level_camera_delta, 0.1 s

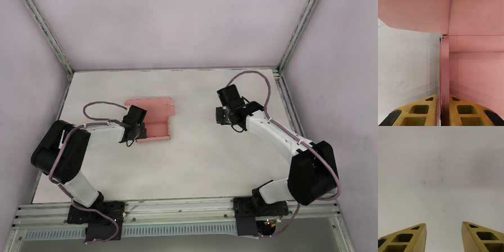R 154 746 515, -3 82 57, 100 0 5, 30. L -229 867 513, -8 84 53, 99 4 9, 6. Camera 900, 1 85 53, 100 -1 0

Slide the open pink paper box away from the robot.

R500500500500500500501 L471492505505505498494
